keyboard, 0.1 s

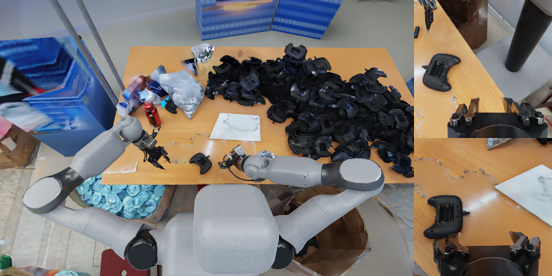R 112 1064 422, -35 82 46, 77 -3 64, 88. L -182 1014 354, 40 89 -24, -51 0 -86, 40. Camera 1147, 2 89 45, 100 -2 0

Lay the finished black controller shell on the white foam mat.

R> a18 f6 s7 k2 q1 l2 L> a21 r2 s5
